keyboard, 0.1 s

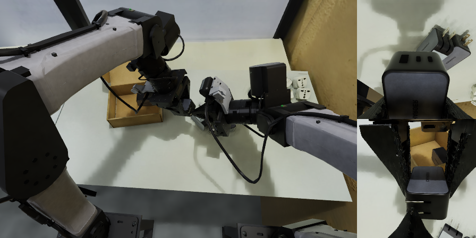R 25 435 249, -86 45 26, 31 4 95, 0. L -8 441 275, 41 90 -13, 37 -3 93, 40. Camera 567, -4 88 47, 100 5 0

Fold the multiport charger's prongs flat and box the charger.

R> r1 w3 i1 e1 L> x12
